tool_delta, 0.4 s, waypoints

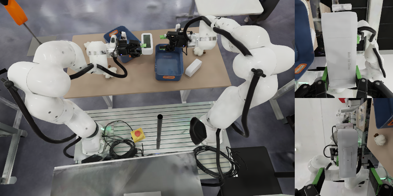R 60 792 762, -100 0 -6, 0 100 1, 83. L -29 795 719, 100 1 6, 1 -100 0, 47. Camera 1047, -2 90 43, 100 2 0

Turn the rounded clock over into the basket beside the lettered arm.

R500504534500500500489 L500500500500500500460
